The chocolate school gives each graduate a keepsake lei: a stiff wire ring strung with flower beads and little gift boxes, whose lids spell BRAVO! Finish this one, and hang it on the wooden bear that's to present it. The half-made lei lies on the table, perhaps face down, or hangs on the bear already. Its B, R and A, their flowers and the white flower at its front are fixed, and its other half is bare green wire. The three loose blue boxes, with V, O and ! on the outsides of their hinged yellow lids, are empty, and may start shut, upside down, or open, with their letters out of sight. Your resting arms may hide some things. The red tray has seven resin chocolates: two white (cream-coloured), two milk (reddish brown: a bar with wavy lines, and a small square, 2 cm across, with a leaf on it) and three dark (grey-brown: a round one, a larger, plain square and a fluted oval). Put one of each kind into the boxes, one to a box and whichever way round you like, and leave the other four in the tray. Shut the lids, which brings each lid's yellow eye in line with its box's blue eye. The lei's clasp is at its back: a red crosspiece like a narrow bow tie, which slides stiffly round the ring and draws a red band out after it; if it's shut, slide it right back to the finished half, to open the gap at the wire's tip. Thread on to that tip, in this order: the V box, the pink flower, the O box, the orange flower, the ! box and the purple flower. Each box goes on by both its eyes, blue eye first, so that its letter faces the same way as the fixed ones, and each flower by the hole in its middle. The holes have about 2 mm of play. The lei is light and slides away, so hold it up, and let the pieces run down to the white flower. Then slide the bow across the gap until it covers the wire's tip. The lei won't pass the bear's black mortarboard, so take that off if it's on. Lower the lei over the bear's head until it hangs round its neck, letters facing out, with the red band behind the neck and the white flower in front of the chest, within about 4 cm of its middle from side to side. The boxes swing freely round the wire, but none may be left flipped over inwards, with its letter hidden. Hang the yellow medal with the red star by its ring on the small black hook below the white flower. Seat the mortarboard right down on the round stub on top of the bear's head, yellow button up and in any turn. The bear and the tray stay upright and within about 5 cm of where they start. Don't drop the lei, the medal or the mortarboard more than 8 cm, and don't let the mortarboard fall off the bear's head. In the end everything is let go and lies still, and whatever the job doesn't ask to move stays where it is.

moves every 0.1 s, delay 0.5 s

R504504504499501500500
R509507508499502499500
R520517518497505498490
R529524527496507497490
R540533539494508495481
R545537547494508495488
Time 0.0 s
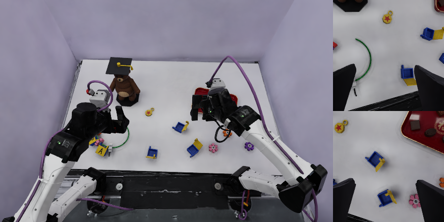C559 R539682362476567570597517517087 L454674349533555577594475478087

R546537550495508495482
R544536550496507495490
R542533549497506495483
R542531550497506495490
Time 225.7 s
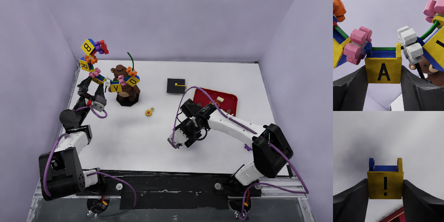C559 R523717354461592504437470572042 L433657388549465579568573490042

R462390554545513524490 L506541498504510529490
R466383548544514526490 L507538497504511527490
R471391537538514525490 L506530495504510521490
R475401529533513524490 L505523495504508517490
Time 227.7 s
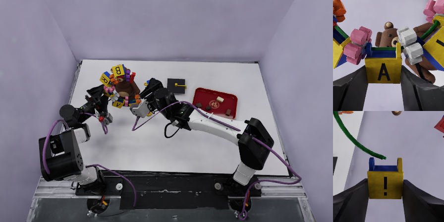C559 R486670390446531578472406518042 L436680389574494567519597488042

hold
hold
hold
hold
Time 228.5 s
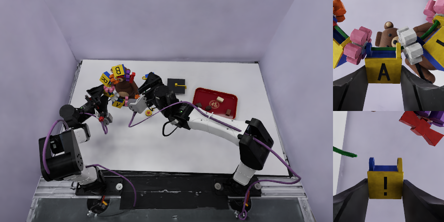C559 R485662391446522581480403512042 L436680389574494567519597488042

R498510499499502505490
R498515499499502503490
R499519499498501501490
R500520500
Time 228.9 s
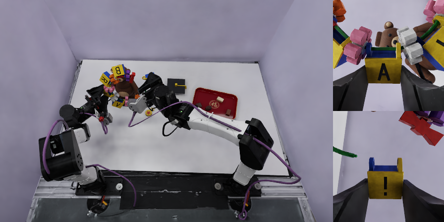C559 R485662391446521581480403513042 L436680389574494567519597488042

R500520500
R500519499
R500519499
R501519499498500498490
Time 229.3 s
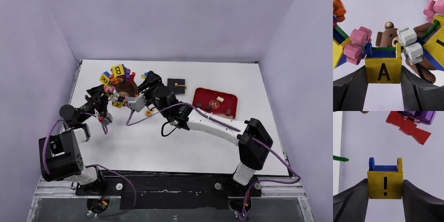C559 R484660391446516582488401512042 L436679389574493567519597488042

R500517499498500498490
R500510499
R499502500
R500498500
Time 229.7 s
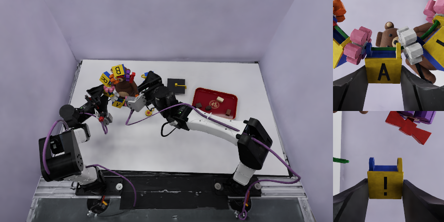C559 R484660391446516583489401512042 L436679389574493567519597488042

R500498500
hold
hold
hold
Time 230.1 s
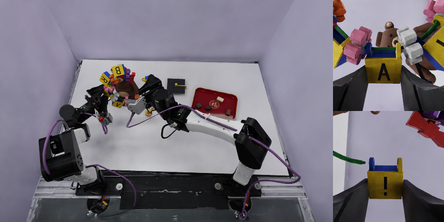C559 R484665390446519582487402514042 L436679389574493567519597488042

R501499499501500499508
R501499498
hold
R501499499
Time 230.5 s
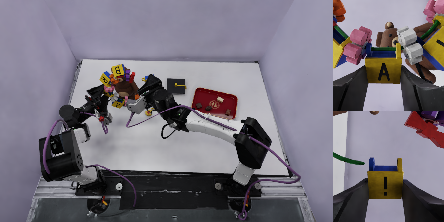C559 R484665390446518582488402514042 L436679389574493567519597488042

R501499499501500500500
R501500499501500502500
R501503499501501504500
R501504499500501505500
R501504499500501507500
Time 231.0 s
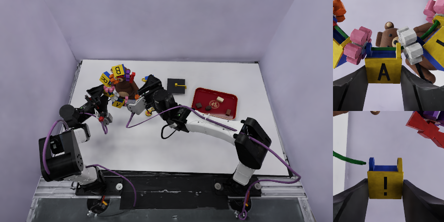C559 R484665390446518582487402514043 L436679389574493567519597488042

R500504499500501508500
R500506499500501509500
R499506499500501510500
R499505499499501509500
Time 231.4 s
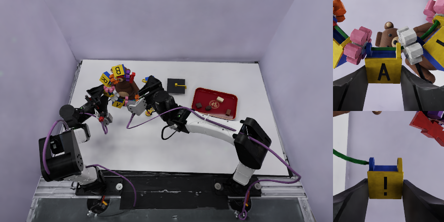C559 R484667390446518583488402513043 L436680389574493567519597488042

R498505500499501508500
R498504500499500506500
R498504500499500504500
R498504501
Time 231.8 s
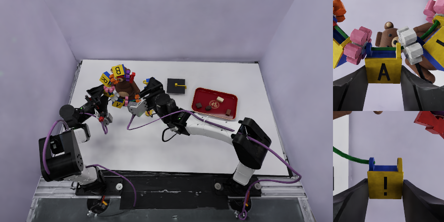C559 R485669389446514583494401513043 L436680389574493567519597488042

R498503501
R498504501
R498504501
R498504501
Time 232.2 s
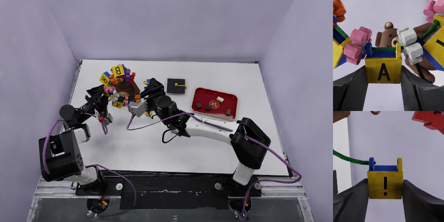C559 R485669389446511584501401513043 L436680389574494567519597488042

R498502500
hold
hold
hold
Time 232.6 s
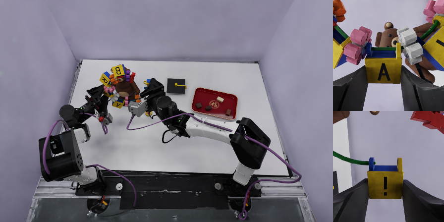C559 R485669389446510584502401513043 L436680389574494567519597488042

R499502499500499501500
R499504499500500503500
R499507498500500504500
R498510498500500505500
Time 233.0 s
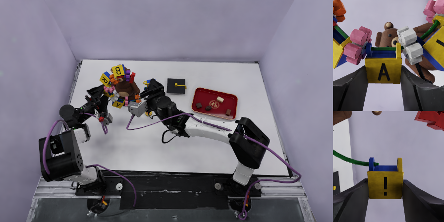C559 R485670389447511584502401514043 L436680389574494567519597488042

R497513497499500505500
R497512497499500504500
R497511497500499504500
R497510497500499503500
R496509497500499504500
R496508497500500504500
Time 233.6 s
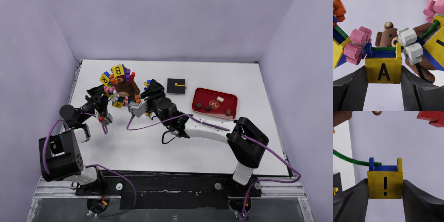C559 R485672389447509584506401514043 L436680389574493567520597488042

R496508497500500505500
R495509496500500506500
R496509496500500508500
R495510496500500510500
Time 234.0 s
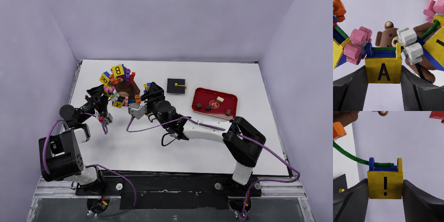C559 R484676389447508584509401515043 L436680389574493567520597488042

R494512495499500511500
R494513495499500511500
R495508495499499508500
R494508495499499508500
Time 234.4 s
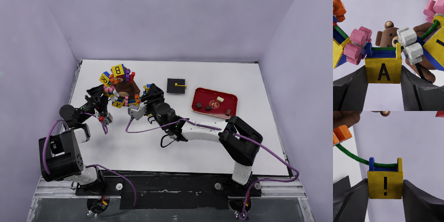C559 R484678389448504585515402514043 L436680389573493568520597488042

R494508495499499509500
R494507495499499507500
R494508495499498507500
R494507495499498506500
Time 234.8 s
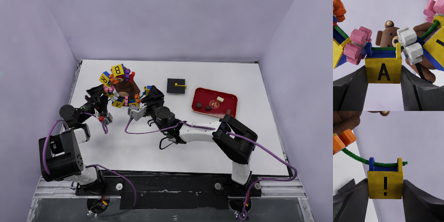C559 R483680389450500586524404514043 L436680389573493568520597488042

R494506495500498505500
R495504496500498503500
R496502496
R496502496
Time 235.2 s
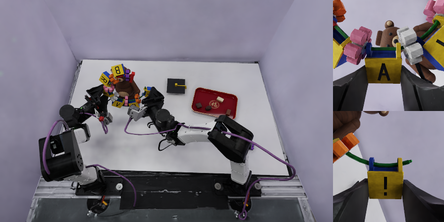C559 R483682388451496587532406514043 L436680389573493568520597488042

R496501496
R496501496
R496501496
R496501497
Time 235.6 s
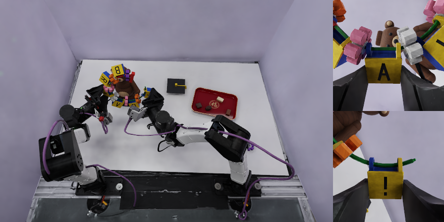C559 R482683388452494587537408514043 L436680389573493568520597488042

R496501497
R496501497
R496501497
R496501498
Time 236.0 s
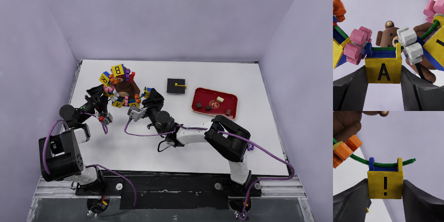C559 R483683388452494587537408514043 L436679389573493568520597488042

R496501498
R497501498
R497501498
R497501498
R497501499
R497501499
R497501499
R497500499
R497501499
R497501499
R498500499
R498500499
R498500499
R498500499
R498500499
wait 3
R498501499500499500490
R498502499500500501490
R497503499500500502514
R497504499500500503514
R497503499500501504512
R512499509500508506500
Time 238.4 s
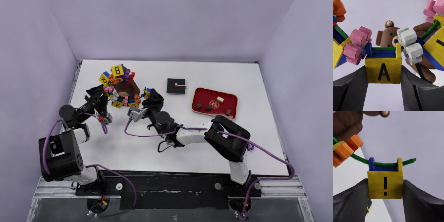C559 R482684388451494587537408514043 L436680389574493567520597488042

R524494518500513507500
R526492520500514507500
R527492518500514507500
R529493516500514507500
